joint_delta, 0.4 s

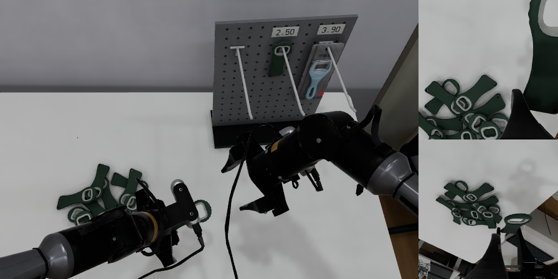R joints 33 91 -74 24 59 85, 269 -39 272, 5 48 -88, -87 -41 -27, 68. L joints -48 84 -40 22 28 3, 235 99 165, 37 -20 -91, -87 -42 -26, 35. Camera 7 23 844, 53 -1 -84, -1 -100 1

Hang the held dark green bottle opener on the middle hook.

R503507500504494504499 L494489498503497500488
